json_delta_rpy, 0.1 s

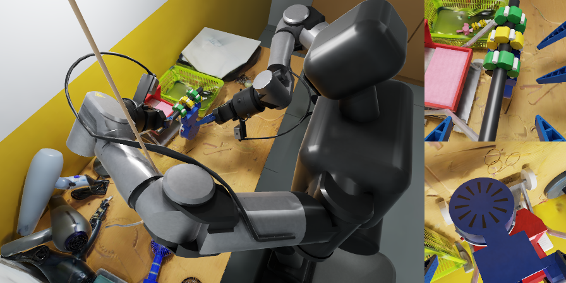R 419 -66 172, 73 18 -66, 13 91 38, 100. L 496 78 293, 7 -76 -65, -99 -10 1, 68. Camera 118 469 866, 27 -53 -81, -89 -45 0

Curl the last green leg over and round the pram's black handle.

{"right": {"position": {"x": -0.2, "y": -0.4, "z": -2.0}, "rotation": {"roll": 0.0, "pitch": 0.2, "yaw": -0.1}, "grip": 1.00}, "left": {"position": {"x": -0.5, "y": -1.6, "z": -0.8}, "rotation": {"roll": 0.1, "pitch": 0.2, "yaw": -0.2}}}
